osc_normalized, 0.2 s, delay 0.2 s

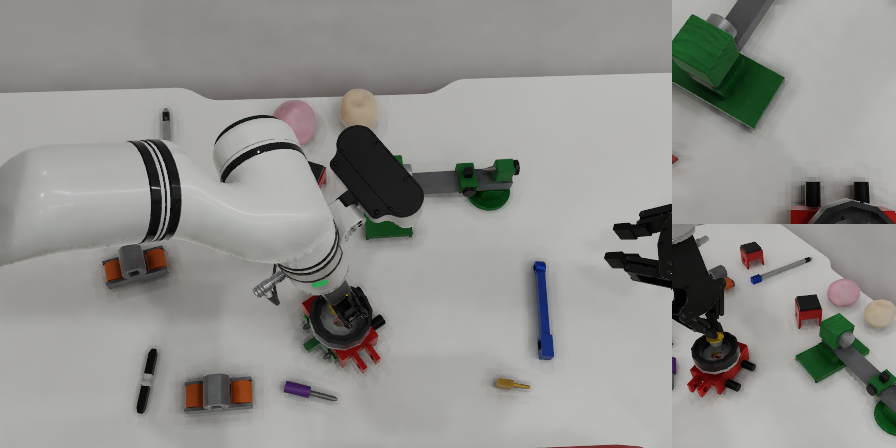R 359 -261 192, 32 62 -72, 89 -46 0, 28. L 349 20 99, 10 -15 -98, -85 -53 0, 6. Camera 95 37 796, 45 -2 -90, -5 -100 0

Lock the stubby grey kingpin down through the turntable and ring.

[0.001, -0.022, -0.004, -0.013, 0.001, 0.002, 0.07, 0.006, -0.001, 0.005, 0.001, -0.003, -0.004, 1.00]
